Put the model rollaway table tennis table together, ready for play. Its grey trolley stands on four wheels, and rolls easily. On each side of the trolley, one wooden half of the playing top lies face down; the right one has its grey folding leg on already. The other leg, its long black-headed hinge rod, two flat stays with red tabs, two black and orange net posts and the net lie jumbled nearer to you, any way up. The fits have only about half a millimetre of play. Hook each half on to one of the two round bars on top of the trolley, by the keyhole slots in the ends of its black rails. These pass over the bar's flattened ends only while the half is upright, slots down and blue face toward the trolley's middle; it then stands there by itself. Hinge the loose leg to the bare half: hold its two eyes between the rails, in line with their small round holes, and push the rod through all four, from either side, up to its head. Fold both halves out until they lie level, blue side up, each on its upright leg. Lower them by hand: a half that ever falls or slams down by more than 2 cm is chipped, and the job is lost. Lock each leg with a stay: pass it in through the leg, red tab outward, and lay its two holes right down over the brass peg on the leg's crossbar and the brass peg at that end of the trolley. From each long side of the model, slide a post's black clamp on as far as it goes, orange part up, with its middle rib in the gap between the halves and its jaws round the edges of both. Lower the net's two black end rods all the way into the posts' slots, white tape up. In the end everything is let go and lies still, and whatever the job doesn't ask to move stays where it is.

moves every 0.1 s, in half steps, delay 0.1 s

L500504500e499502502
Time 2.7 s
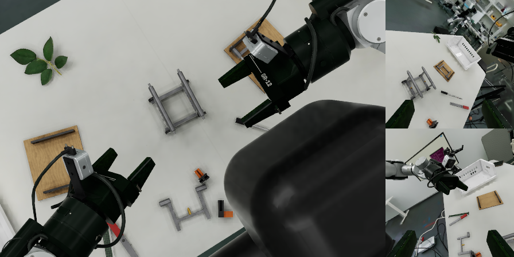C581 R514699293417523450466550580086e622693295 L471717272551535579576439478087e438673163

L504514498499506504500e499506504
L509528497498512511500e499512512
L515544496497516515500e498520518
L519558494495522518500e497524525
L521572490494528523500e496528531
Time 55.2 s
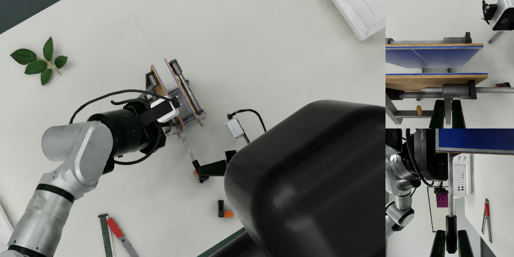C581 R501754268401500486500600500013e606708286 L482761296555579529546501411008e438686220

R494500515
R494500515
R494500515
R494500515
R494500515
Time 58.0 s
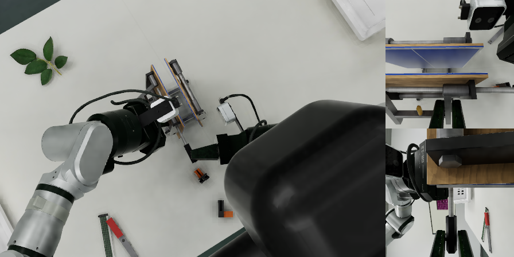C581 R497754276401500486500600501013e602708290 L481761296554579529546501411008e438686220

hold
R502500501500498500490 L500502500
R501500503 L500502500499500497493
R498500506
R494500508
R495500511
R493500510
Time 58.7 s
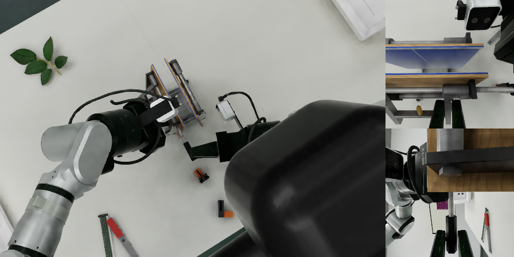C581 R496754278401500486500600500013e601707291 L482761296555578529546500411008e438687220

R494500508
R495500507
R495500507
R495500507
R494500508
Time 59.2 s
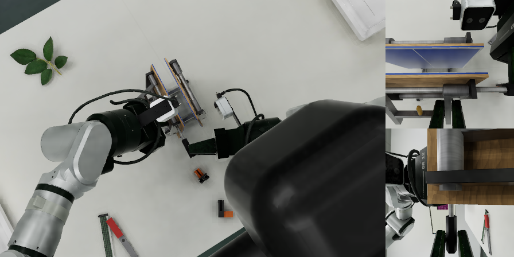C581 R496754279401500485499600500013e600707292 L481761296555578529546500411008e438687220

R496500509
R496500509
R495500507
R494500508
R494500508
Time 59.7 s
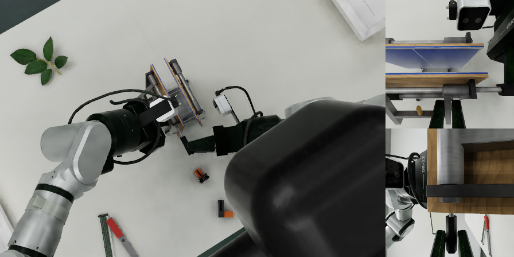C581 R495754281401500485499600501013e599707293 L481761296555578529546500411008e438687220

R496500509
R495500507
R495500507
R495500507
R497500505
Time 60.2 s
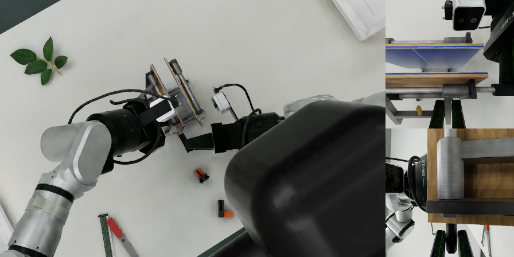C581 R494754282401500485499600501013e598707293 L481761296555578529546500411008e438687220

R498500503
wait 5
R499500502
R498500503
R497500505
R495500507
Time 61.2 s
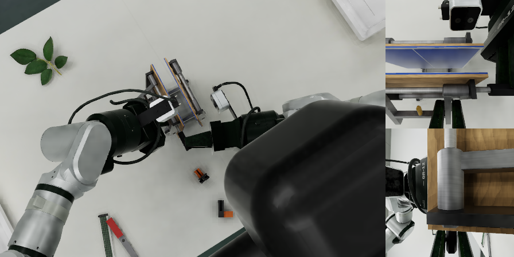C581 R494754283401500486500600501013e598707294 L481761296555578529546500411008e438687220

R497500505
R497500505
R497500505
R498500506
R498500506
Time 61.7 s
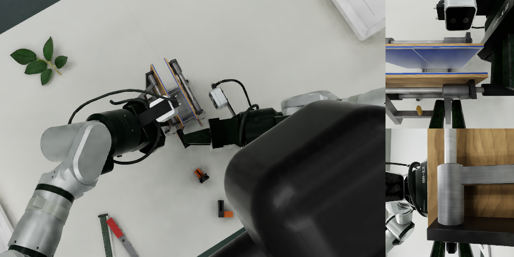C581 R493754284401500486500600500013e597707295 L481761296555578529546500411008e438687220

R495500507
R495500507
R495500507
R496500509
R497500508
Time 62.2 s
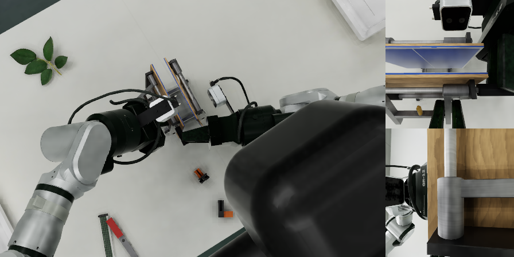C581 R492754286401500485499600500013e596707295 L481761296555578529547500411008e438687220

R498500506
R498500506
hold
hold
hold
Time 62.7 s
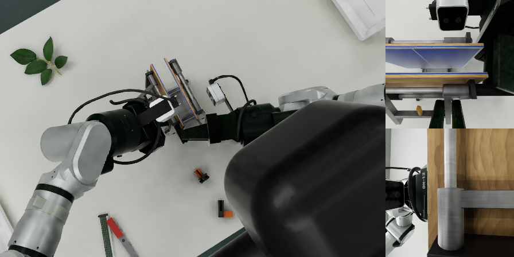C581 R492754287401500485499600500013e595707296 L481761296555578529547500411008e438687220

hold
R499500502500500500523 L501502498500500500514
R499500502500500500523 L501502498500500500510
R500500500500500500517 L503500499501500498507
R501500496 L500492507
R501500496 L500494507
